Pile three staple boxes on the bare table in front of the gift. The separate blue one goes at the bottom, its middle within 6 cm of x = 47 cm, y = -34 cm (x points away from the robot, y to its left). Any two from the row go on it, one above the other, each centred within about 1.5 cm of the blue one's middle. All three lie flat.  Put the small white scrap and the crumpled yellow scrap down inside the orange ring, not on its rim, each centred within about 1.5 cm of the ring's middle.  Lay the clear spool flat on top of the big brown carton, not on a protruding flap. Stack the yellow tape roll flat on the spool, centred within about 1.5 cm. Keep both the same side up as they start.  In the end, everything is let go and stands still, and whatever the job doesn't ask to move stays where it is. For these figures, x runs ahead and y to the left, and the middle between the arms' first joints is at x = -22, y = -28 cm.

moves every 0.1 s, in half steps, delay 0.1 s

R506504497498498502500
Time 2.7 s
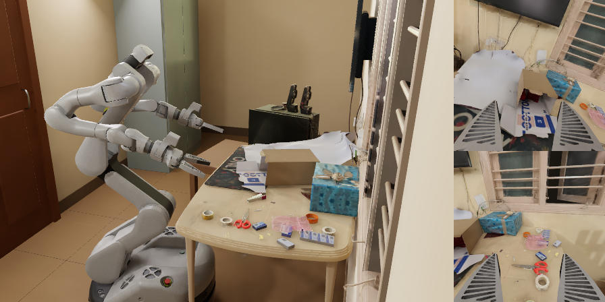C520 R481671647593535488487501401119e324621681 L497667771593534487498470405119e333622777

R510508497496496502500
R537522488497486506500
R560542478499480510500
R589556470501474514460
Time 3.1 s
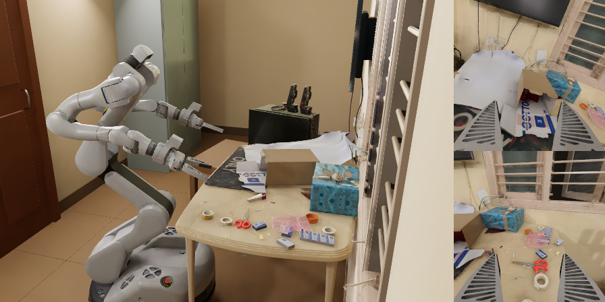C520 R487677644592540495496499400119e332634673 L497667771593534487498470405119e333622777

R607564466500470516460
R617562461498468514460
R618562459496468515482
R616566455494468517491
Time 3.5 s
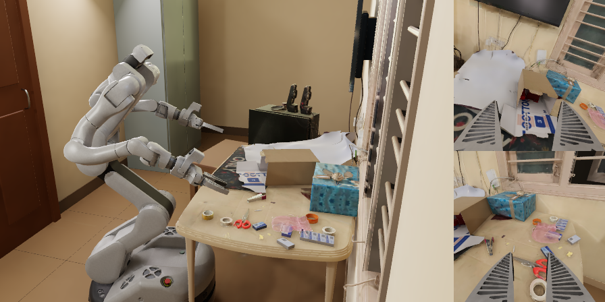C520 R506693637584552515518500402056e358657648 L497667771593534487498470405119e333622777

R616568453494468517500
R610570454492468517500
R607566450490470515500
R589554450489478511500
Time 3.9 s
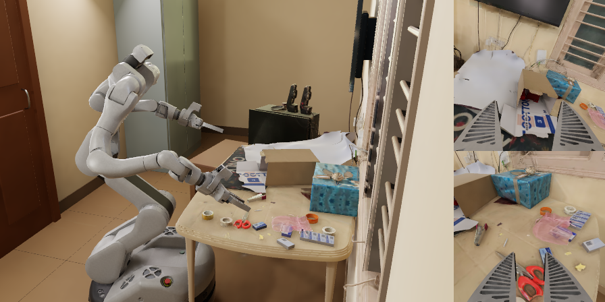C520 R525711631570564532540501409056e385659626 L497667771593534487498470405119e333622777

R574540454491484507500
R545522473494492503500
R526504481
R508504495
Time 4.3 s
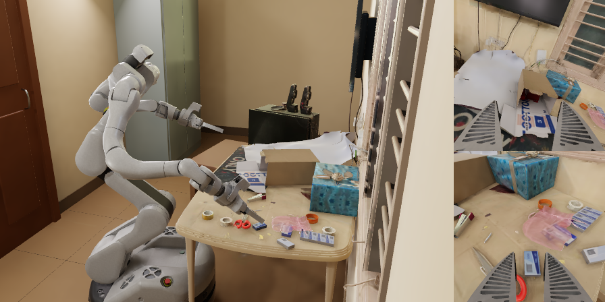C520 R534717626566567534547499411056e400656620 L497667771593534487498470405119e333622777

hold
hold
hold
R504506502500498500495
R506512503500498502495
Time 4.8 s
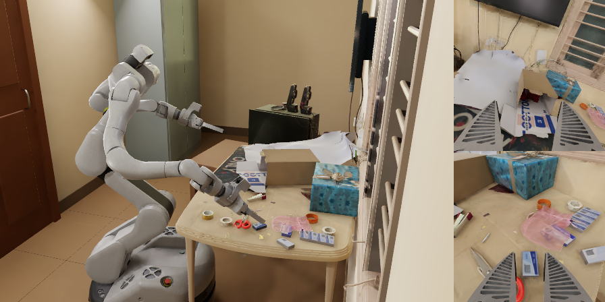C520 R535718625566567534547499412054e401656620 L497667771593534487498470405119e333622777

R506516503500500500495
R506518501
R504524502
R504522500
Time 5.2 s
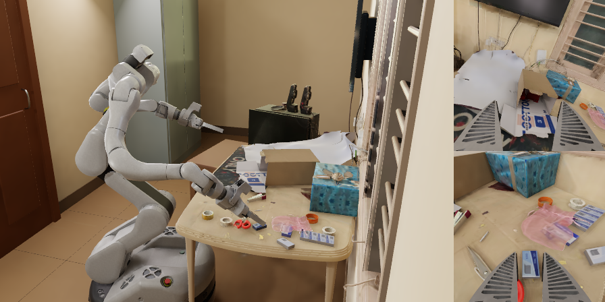C520 R536722626566567534547499412049e402657621 L497667771593534487498470405119e333622777

R504516500
R502514500
R500510500500500500495
R500506500500500500495
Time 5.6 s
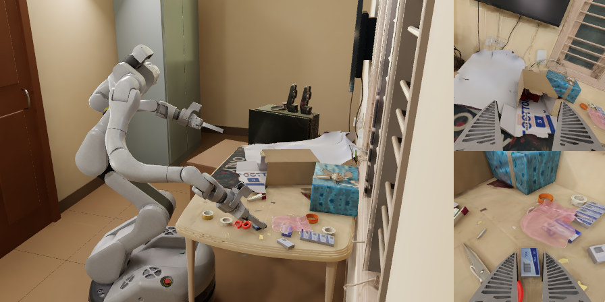C520 R536725626566567534547499412046e402658622 L497667771593534487498470405119e333622777

R502504500500500500491
R502504500500500500493
R500502500500500500491
R500500500500500500491
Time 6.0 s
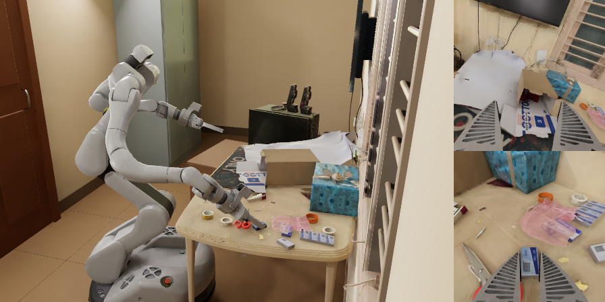C520 R536725626566567534547499412034e403658622 L497667771593534487498470405119e333622777

R500500500500500500491
R500500500500500500491
R500500500500500500495
R500500500500500500495
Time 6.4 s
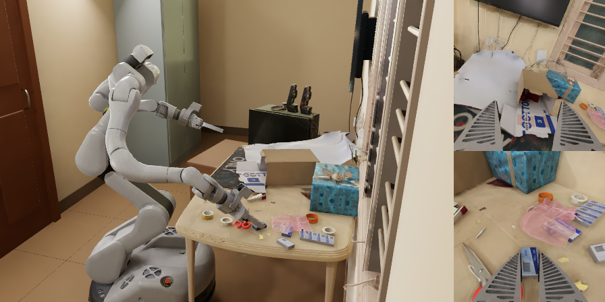C520 R536725626566567534547499412033e403658622 L497667771593534487498470405119e333622777

R500500500500500500495
R500500500500500500506
hold
hold
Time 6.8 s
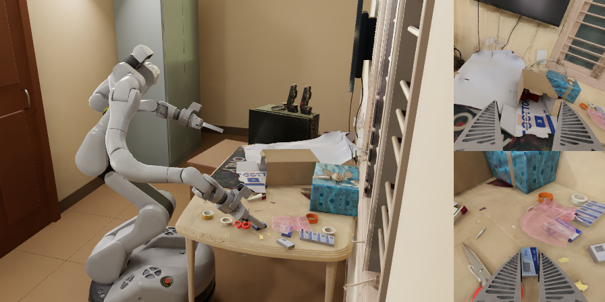C520 R536725626566567534547499412033e402658622 L497667771593534487498470405119e333622777

R496494498
R494488497
R481460496500502500500
R470434499502504498500
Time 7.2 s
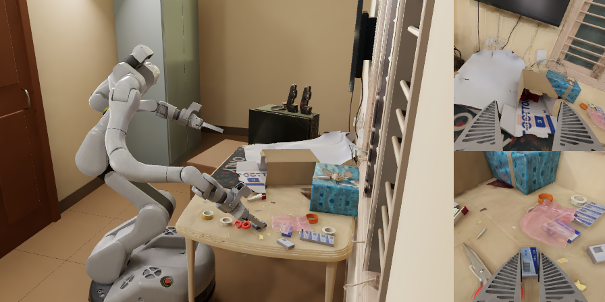C520 R535721625566567534546499411033e401658622 L497667771593534487498470405119e333622777

R501438544502512498500
R531458587502518500500
R561474616504518500500
R577482617502518500500
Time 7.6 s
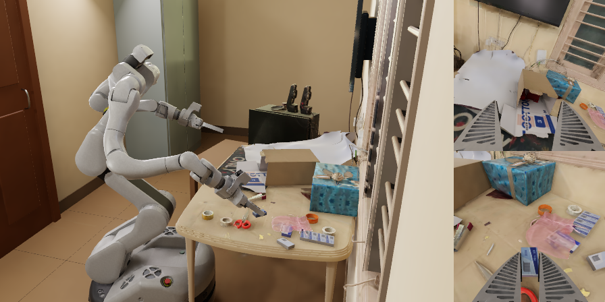C520 R540713638570567526536499407033e403661629 L497667771593534487498470405119e333622777

R584486612502518498500
R588482611502518498500
R587486613502518498500
R585488616504520498500
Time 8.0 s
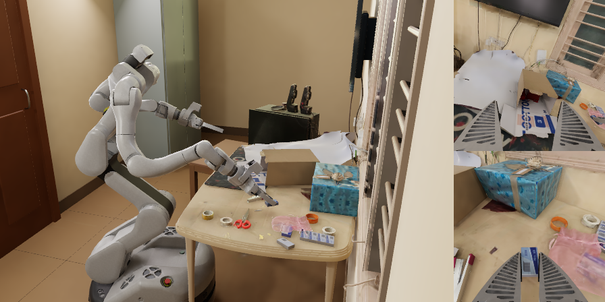C520 R556712660573566516524498403033e416665649 L497667771593534487498470405119e333622777

R581498614504518500500
R577506615504516500500
R557530584502512500500
R538554558502508502500
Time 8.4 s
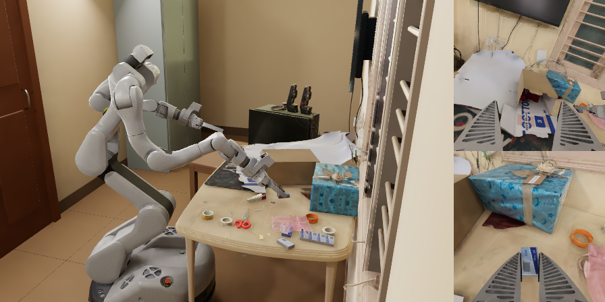C520 R571715680575566508512499401033e427663668 L497667771593534487498470405119e333622777

R517558524
R505546512
R500526500
R498516500
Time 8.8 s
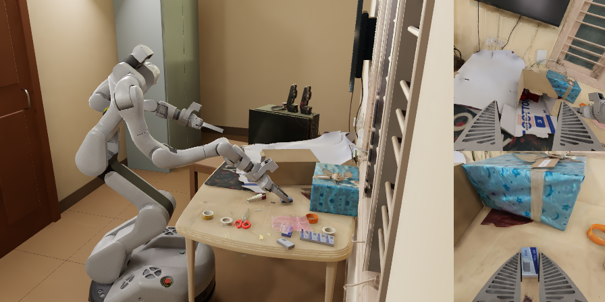C520 R573724683574567507510499401033e429661674 L497667771593534487498470405119e333622777

R498508500
R496506500
R498504502
R498504502
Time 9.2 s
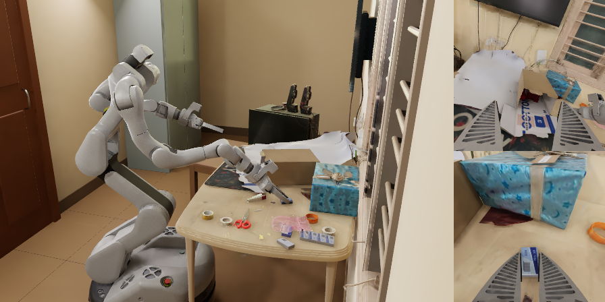C520 R573725683574567507510499401033e429661674 L497667771593534487498470405119e333622777

R498504500
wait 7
R498502500500500502518
R498502500500500502518
R498494500500500500511
R500486500
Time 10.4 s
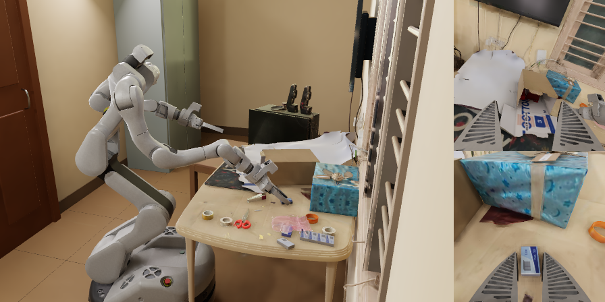C520 R573725683574567507510499401049e429661674 L497667771593534487498470405119e333622777

R498458484500504498500
R494434466500510498500
R490434423500524498500
R482448391500532498500
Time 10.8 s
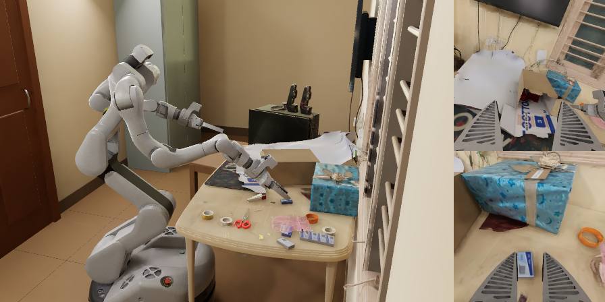C520 R572714675575566501502499400050e429661675 L497667771593534487498470405119e333622777

R477474376502538500505
R476492372502540500505
R476500374502540502500
R478498372502540500500
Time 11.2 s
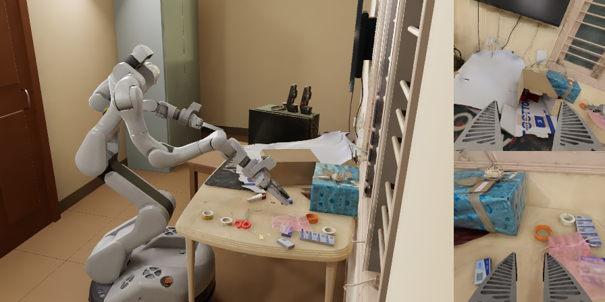C520 R568712648572566480475499403054e429660678 L497667771593534487498470405119e333622777

R480494371500538498500e518492502
R482492371500538498500e523490493
R482494371502540500500
R484494371502540500500
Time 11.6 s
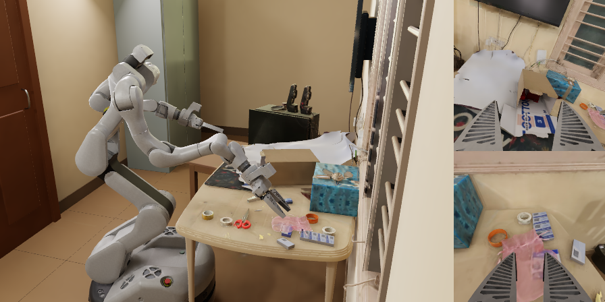C520 R563712620564566460449498414054e433658679 L497667771593534487498470405119e333622777

R487500381502538498500
R485504379502538498500
R490520407502530500500e537484468
R497528432502520502500e526490463
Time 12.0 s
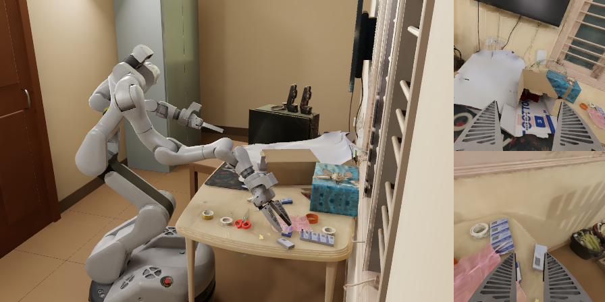C520 R560715598552567447429499430054e440654677 L497667771593534487498470405119e333622777

R498524460502510502500
R500512482
R502506496
hold
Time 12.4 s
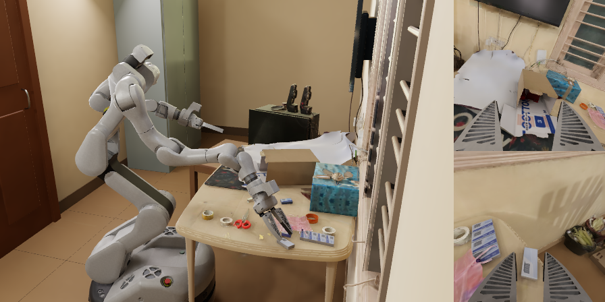C520 R560719593549567445426498432054e443653673 L497667771593534487498470405119e333622777

hold
hold
R502504498502502498495
R506506495500502500495
R506514495500500500495
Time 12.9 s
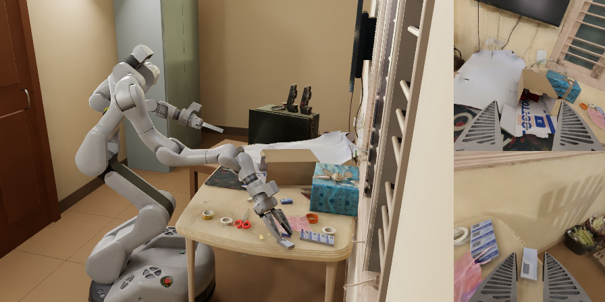C520 R560720592549567445426499433048e443653673 L497667771593534487498470405119e333622777

R503514494
R501516494
R500518496e496506484
R500516496e494506485
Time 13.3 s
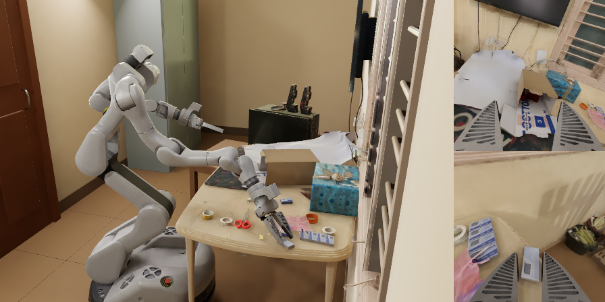C520 R561723592549567445426500433047e443653671 L497667771593534487498470405119e333622777

R498512496
R496510500500500502495
R498508502500500500495
R498506502500500500491
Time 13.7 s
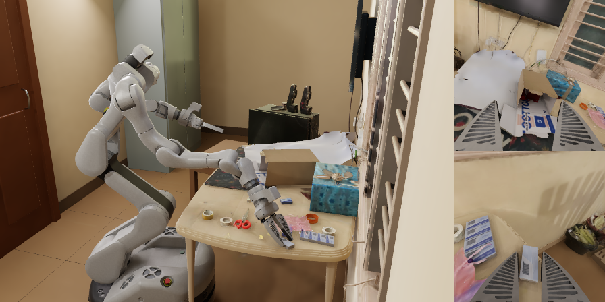C520 R561724591549567445426499433042e443654670 L497667771593534487498470405119e333622777

R498504504500500500493
R500502504500500500491
R500502504500500500491e495504492
R500504504500500502491e495504492
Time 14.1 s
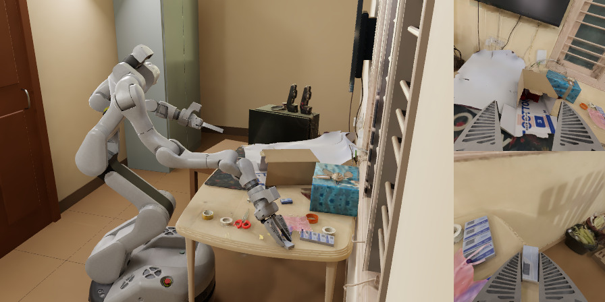C520 R562725592549567445425500433032e443654670 L497667771593534487498470405119e333622777

R496504498498500502491
R496502498500500502495
R496502502500500502495
R496502502500500500495
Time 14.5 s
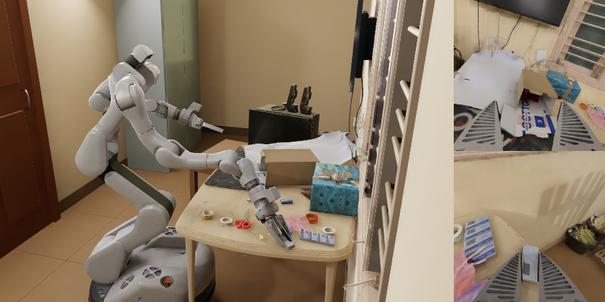C520 R561725591549567444425499433031e442654669 L497667771593534487498470405119e333622777

R496502502500500500506
R498502502
R498502504
R498502504
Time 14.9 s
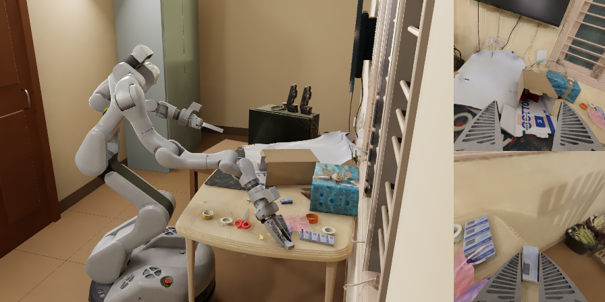C520 R561725591549567444425499434031e442654669 L497667771593534487498470405119e333622777

R498502504
R498502504
R498502504
R500502504
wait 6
R500496502
R500488502
R504458518498494500500
R507430529498488498500
R512436571498476498500
R515450603498466498500
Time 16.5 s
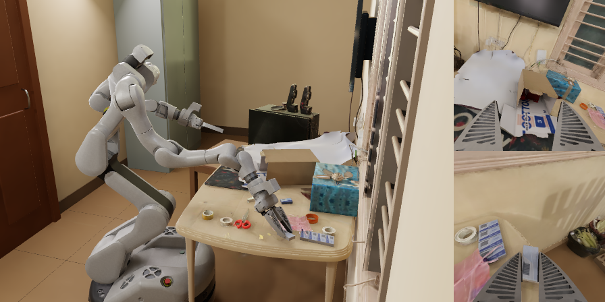C520 R563714599554566448432499427031e439656670 L497667771593534487498470405119e333622777

R516476627500460500500
R513490623500460500500
R515498623500460500500
R515500621498460500500
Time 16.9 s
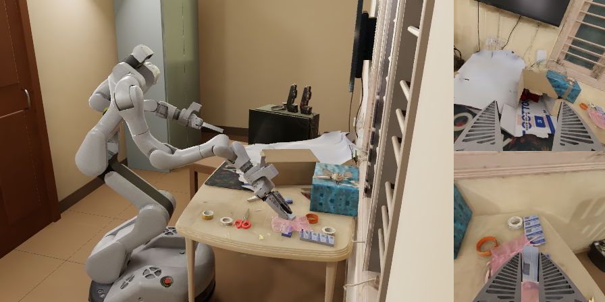C520 R567711627567566467456500410031e432660671 L497667771593534487498470405119e333622777

R515500623498458500500
R515498621498458500500
R517496619498460500500
R519496621498460500500
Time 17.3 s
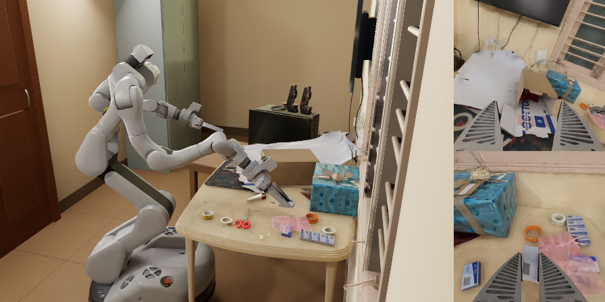C520 R569711655574566489485500401031e429662667 L497667771593534487498470405119e333622777

R523498618500460498500e514496460
R522502612500460498500e520492460
R522516578498470500500
R520532556496480500500
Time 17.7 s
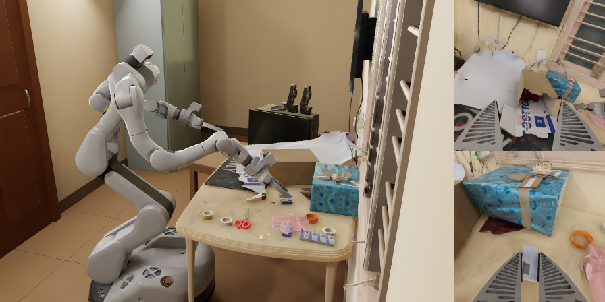C520 R572714680574567510513501401031e430662662 L497667771593534487498470405119e333622777

R514536521496490500500
R510534497
R509520487
R505508493
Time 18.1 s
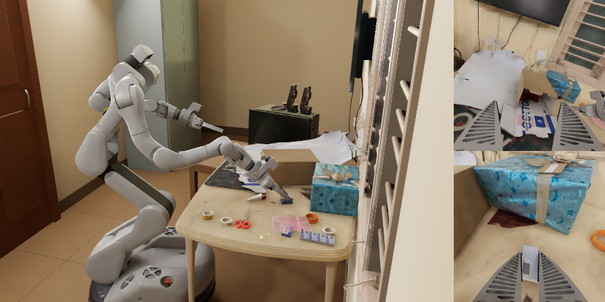C520 R573721684573567513518500402031e432661661 L497667771593534487498470405119e333622777

R503502494
R501502494
R501500494
R501500494
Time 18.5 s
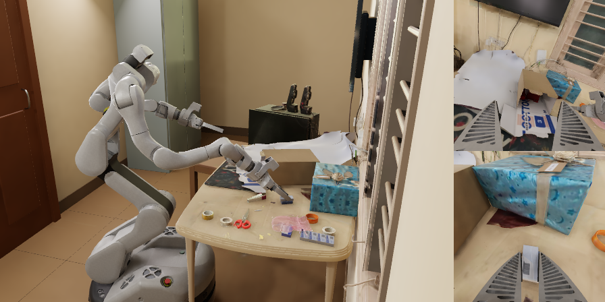C520 R573721684573567513518500402031e432661661 L497667771593534487498470405119e333622777

R501500494
R501500494
R501500494
R501500494
R501502494
R499500494500500500518
R499500494500500500518
R500500496500500500511
hold
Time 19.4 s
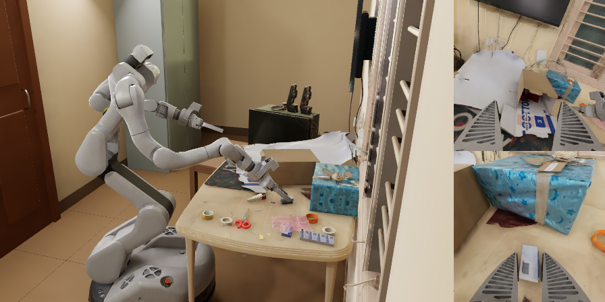C520 R573721683573567513518499402048e432661660 L497667771593534487498470405119e333622777

hold
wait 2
R502492498
R502486496
R508460477500506498500
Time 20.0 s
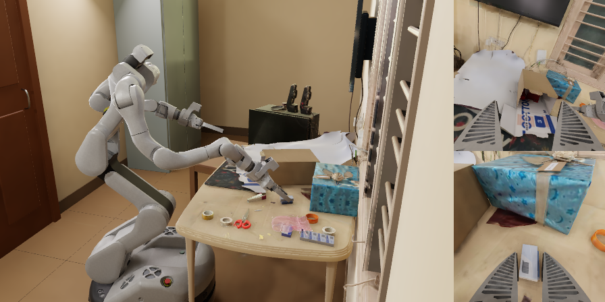C520 R573721683573567513518499402048e432661660 L497667771593534487498470405119e333622777

R511436457500510496500
R520444423502518496535
R525462391502524498535
R527480376500528500518
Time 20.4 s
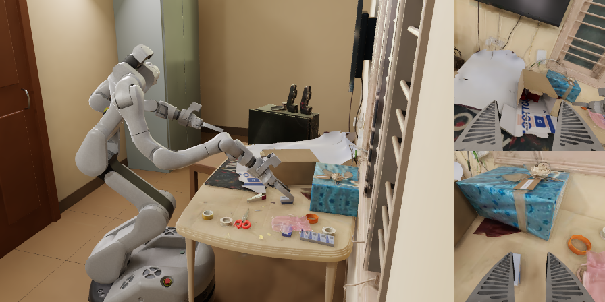C520 R576711666575566503505499400079e434660659 L497667771593534487498470405119e333622777

R529492374500528500500
R529498372502528500500
R532494368500528498500
R534494366500528498500
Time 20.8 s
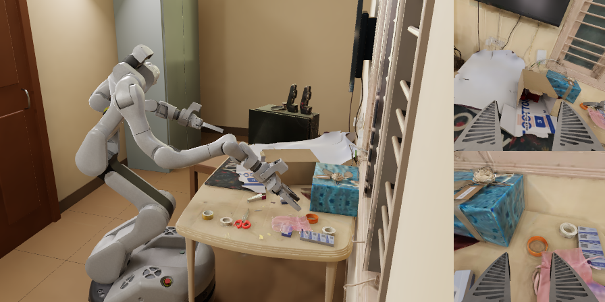C520 R582712640574567489485499401081e440656657 L497667771593534487498470405119e333622777

R534492364500530498500
R532496364498530498500
R533502372500528500500
R526518401500520500500
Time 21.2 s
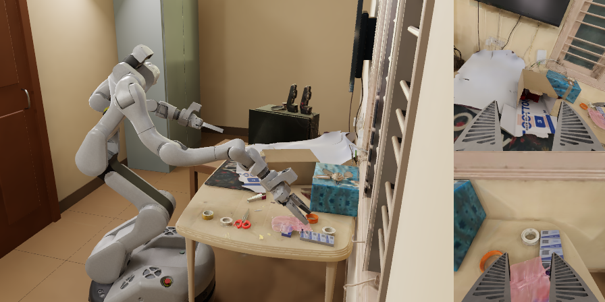C520 R587714613569567474466499406081e448650655 L497667771593534487498470405119e333622777

R522524423500516500500
R514522460500508500500
R510508485
R508500497
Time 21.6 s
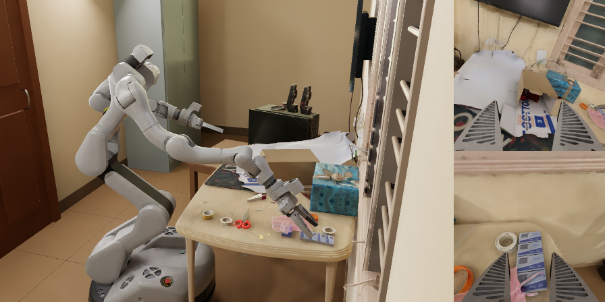C520 R589719603567568469460499409081e454644653 L497667771593534487498470405119e333622777

R506496499
R506492501
R504492502
R504494502
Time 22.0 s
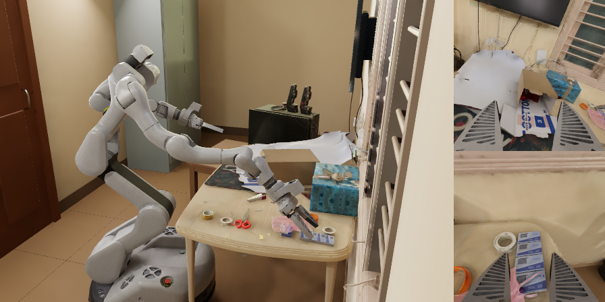C520 R590719603567567469459499409081e455644653 L497667771593534487498470405119e333622777

R504496502
R502498500
hold
R502496502
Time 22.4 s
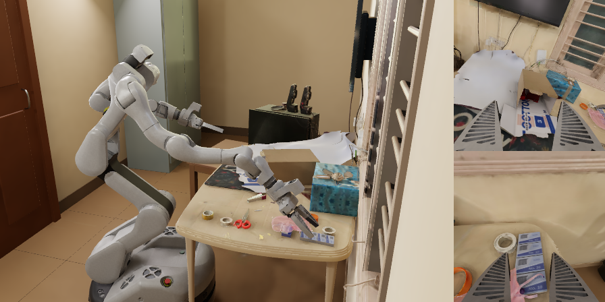C520 R590719603567567469459499409081e455644653 L497667771593534487498470405119e333622777

R502498502
R502498502
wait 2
R502504502500500500495
R502508502500500500495
R502510502500500500495
